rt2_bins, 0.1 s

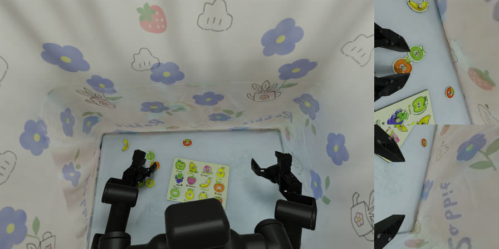R 373 -341 212, 79 20 -58, 23 -97 -1, 108. L 410 194 67, 54 -28 -79, -43 -90 2, 51. Camera 58 5 1291, 41 -1 -91, -7 -100 -2

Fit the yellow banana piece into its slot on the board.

0 128 128 128 128 128 128 0 141 144 128 129 127 144 133
